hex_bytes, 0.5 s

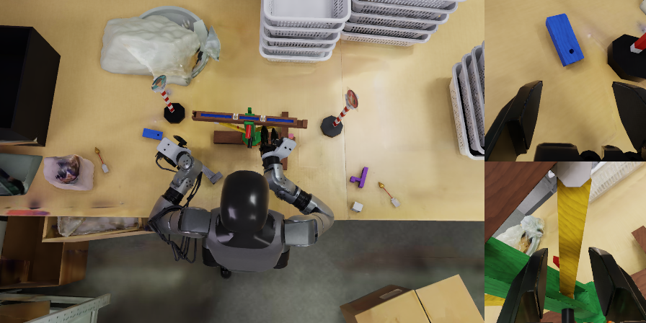R 86 1178 366, -6 20 98, 75 66 -9, 34. L -253 1271 341, -55 60 59, 61 -20 77, 59. Camera 1340, 0 98 22, 100 0 0

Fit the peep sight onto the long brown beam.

800800800800800800937A03890A42BE079B67244C
